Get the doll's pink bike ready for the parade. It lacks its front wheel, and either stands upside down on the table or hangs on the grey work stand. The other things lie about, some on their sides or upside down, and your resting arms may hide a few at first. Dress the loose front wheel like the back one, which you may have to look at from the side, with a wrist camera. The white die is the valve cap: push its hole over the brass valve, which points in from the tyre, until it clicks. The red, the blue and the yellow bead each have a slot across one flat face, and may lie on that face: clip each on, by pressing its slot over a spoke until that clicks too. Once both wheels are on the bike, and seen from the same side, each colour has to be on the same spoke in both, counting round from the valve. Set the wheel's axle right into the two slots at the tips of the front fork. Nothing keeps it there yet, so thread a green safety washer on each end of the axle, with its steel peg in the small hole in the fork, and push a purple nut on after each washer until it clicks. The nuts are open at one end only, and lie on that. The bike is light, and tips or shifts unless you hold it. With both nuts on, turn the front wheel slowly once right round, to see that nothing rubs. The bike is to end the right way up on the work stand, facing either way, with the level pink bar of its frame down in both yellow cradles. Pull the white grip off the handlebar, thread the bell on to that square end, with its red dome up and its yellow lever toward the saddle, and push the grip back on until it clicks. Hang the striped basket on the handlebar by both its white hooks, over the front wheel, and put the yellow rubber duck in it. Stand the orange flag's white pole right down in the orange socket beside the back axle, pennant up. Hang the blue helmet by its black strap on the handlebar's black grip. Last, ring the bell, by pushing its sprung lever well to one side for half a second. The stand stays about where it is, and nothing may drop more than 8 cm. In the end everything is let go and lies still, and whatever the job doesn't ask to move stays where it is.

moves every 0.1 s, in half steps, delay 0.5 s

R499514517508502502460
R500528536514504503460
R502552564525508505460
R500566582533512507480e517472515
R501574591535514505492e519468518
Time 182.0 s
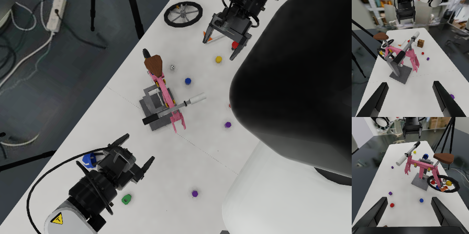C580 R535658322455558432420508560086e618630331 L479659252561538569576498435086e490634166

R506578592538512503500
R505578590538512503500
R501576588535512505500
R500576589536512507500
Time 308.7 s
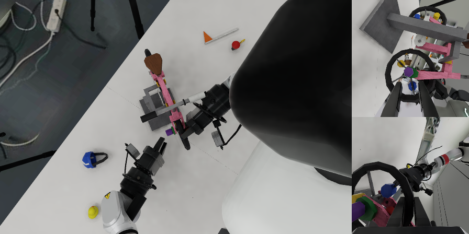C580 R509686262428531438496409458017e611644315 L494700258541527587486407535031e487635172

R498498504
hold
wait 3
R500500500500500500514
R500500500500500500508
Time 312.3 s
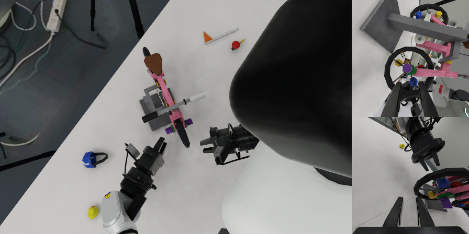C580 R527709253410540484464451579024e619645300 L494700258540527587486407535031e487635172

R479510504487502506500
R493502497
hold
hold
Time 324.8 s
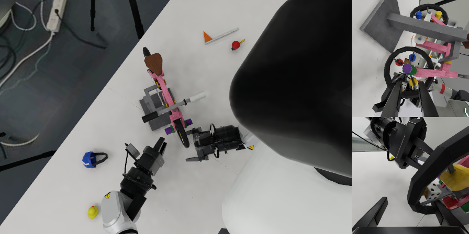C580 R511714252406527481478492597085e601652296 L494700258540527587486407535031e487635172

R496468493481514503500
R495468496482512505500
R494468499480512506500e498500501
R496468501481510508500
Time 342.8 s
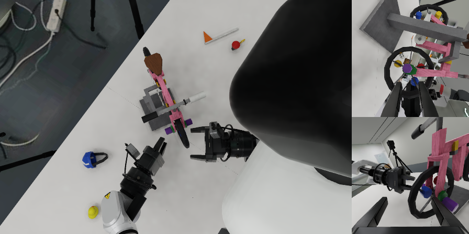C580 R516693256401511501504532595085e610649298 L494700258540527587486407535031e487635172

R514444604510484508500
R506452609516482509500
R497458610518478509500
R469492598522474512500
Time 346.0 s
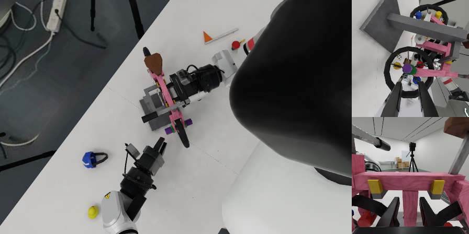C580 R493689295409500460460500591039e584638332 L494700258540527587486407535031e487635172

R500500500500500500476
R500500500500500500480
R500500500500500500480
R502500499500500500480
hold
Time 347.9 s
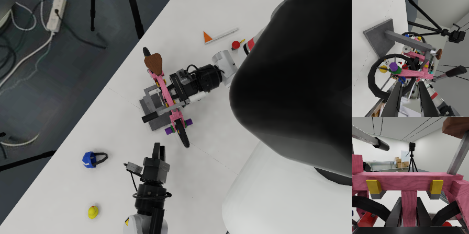C580 R493689296408500460460500592022e585638332 L491688255501522597465409521031e502630152

L518470517482494483500
L519470518480498485500
L518470519478502486500
L519472521478504488500
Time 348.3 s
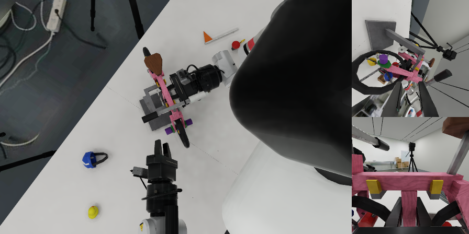C580 R493689296408500460460500592022e585638332 L494678257487537592443421523031e506623144

L519472521476504490500
L520470523476506490500
L518472524477508491500
L518474524477510494500
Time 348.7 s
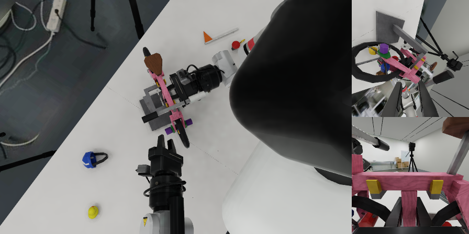C580 R493689296408500460460500592022e585638332 L497674260489550586434432531031e498617145

L518474524476510497500
L518472527477512498500
L520474530477512498500
L520474530477512501500
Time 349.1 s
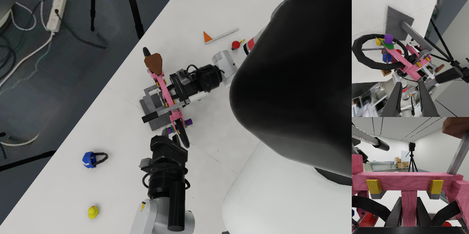C580 R493689296408500460460500592022e585638332 L501668264497567574429447546031e481612154

L520474530478514503500
L520476530478514503500
L520478530476514504500
L521478532476514504500
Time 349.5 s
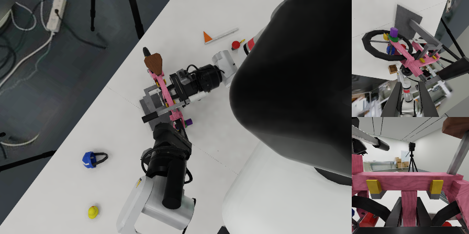C580 R493689296408500460460500592022e585638332 L505664268504580560431459560031e470610169

L521478532477514506500
L521480532480512506500
L521480532480512506500
L522482529478512507500
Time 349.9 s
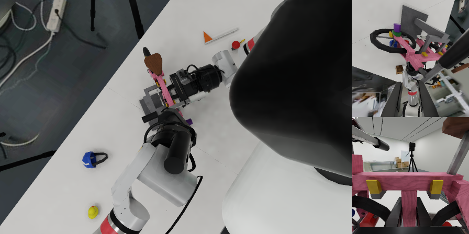C580 R493689296408500460460500592022e585638332 L509661272508589545437469571031e464610185

L522482529481514508500
L524482532477516508500
L527480537473518511500
L527478537476516511500e536446596
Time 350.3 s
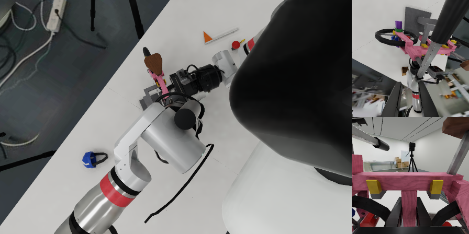C580 R493689296408500460460500592022e585638332 L513656279508596527445482581031e463607208

L523482530479514509500e532444577
L509490518489508505500
L503498505
hold
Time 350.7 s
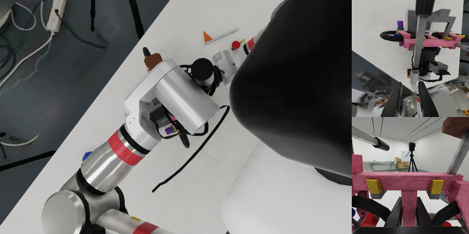C580 R493689296408500460460500592022e585638332 L517653284504599511453492588031e466603225

hold
hold
L500514500
L500526500501498502500
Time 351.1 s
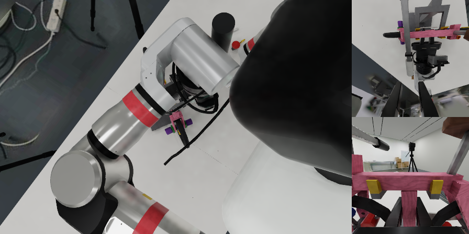C580 R493689296408500460460500592022e585638332 L521651289501600500460501592031e471596238

L502542499
L502550499
L501546497e499514496
L501538497e499510496
L497520499
L500506500
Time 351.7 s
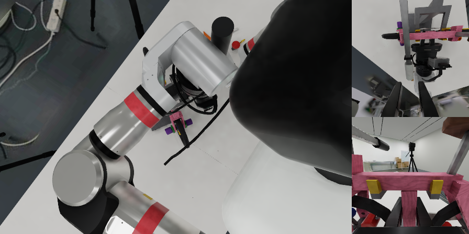C580 R493689296408500460460500592022e585638332 L520655289499600500460499592031e472597238

hold
hold
L503500501502498499495
L503500501500498500495
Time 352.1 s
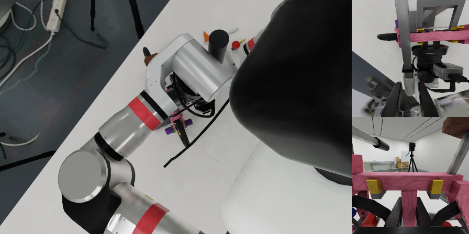C580 R493689296408500460460500592022e585638332 L520662288499600500460500592031e472600237

L500500500500498500493
L500500500500500500493
L500500500500500500493
L500500500500500500493
L500500500500500500493
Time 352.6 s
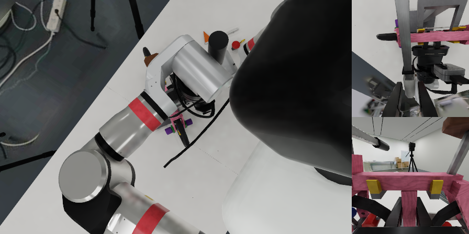C580 R493689296408500460460500592022e585638332 L521663288500600500459500591028e472600237

L500500500500500500493
L500500500500500500495
L500500500500500500495
L500500500500500500506
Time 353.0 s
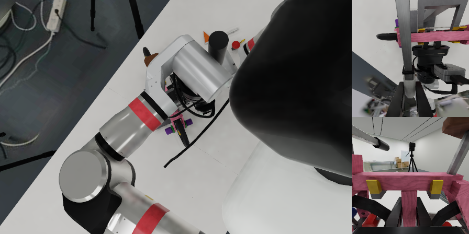C580 R493689296408500460460500592022e585638332 L521663288500600500459500591020e472600237

hold
hold
hold
L508500504
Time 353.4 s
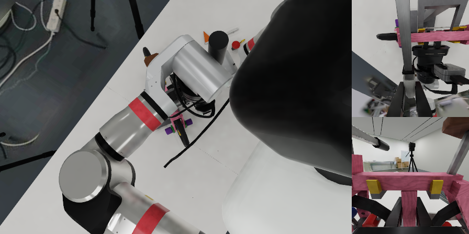C580 R493689296408500460460500592022e585638332 L521663288500600500459500591019e472600237

L517500508
L521500510
L518500509
L516500509
L516500509
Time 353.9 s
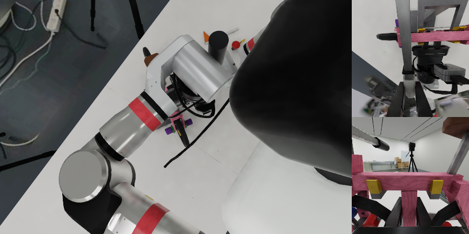C580 R493689296408500460460500592022e585638332 L521663289500600500459500591019e472601238

L512500507
L511500505
L511500505
L511500505
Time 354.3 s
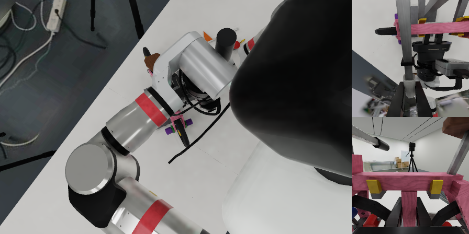C580 R493689296408500460460500592022e585638332 L525663290500600500459500591019e474601240

L508500504
L508500504
L507502503
L507502503
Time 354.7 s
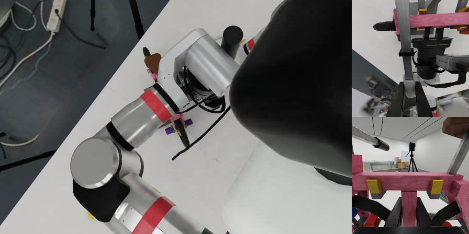C580 R493689296408500460460500592022e585638332 L527663291500600500459500591019e476601242

L504500502
L505500504
L505500504
L507500503
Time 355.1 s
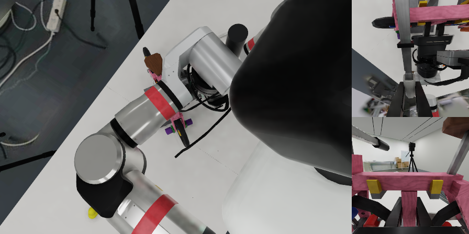C580 R493689296408500460460500592022e585638332 L529663292500600500459500591019e477601243

L507500503
L507500503
L504500502
L504502502e502486506
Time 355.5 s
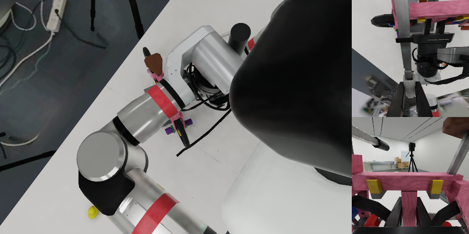C580 R493689296408500460460500592022e585638332 L530663293500600500459500591019e478601244

L505502504e503486508
L502500503
hold
hold
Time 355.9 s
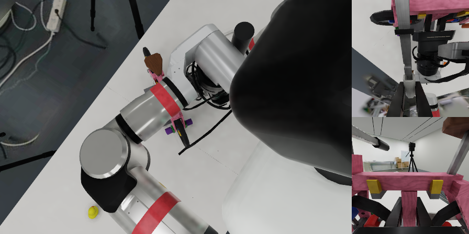C580 R493689296408500460460500592022e585638332 L532663293500600500459500591019e479601246

hold
hold
R498500501500500500514
R498500501500500500511
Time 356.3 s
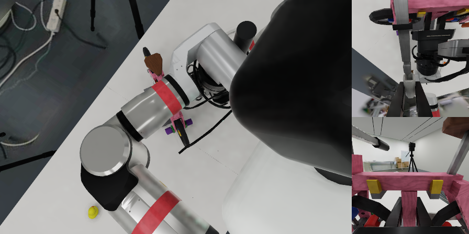C580 R493689296408500460460500592022e585638332 L532663294500600500459500591019e479599246

R500500500500500500508
hold
hold
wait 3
R520500508 L500478500
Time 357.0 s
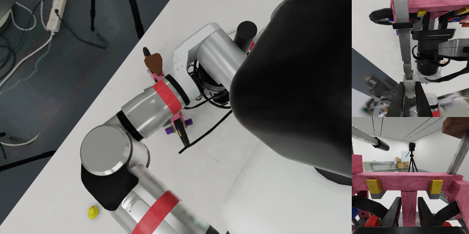C580 R493689296408500460460500592032e585638332 L532663294500600500459500591019e479599246

R538500518 L500456500
R563510537503500493500 L480444477506498498500
R580514548507498488500 L459444453508498497500
R588524566512498478500 L438468429509498496500
R590532577515496468500 L429490415512498497500
R592534583518496466500 L425502406510498501500
R591534581518496466500 L426500408510500501500
R591532581518496466500 L432518416507500500500
